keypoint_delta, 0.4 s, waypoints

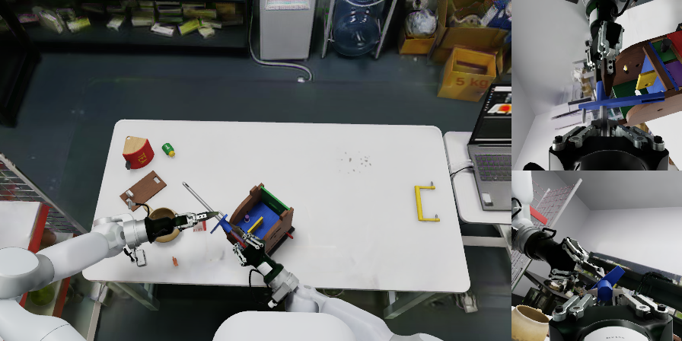R -101 1130 414, -70 -26 66, 69 -47 54, 20. L -133 1115 445, 96 6 27, -13 96 25, 10. Camera 1338, -2 89 46, 100 2 0

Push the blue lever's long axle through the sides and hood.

R499498499516490513488510491 L500500501498515503502486496
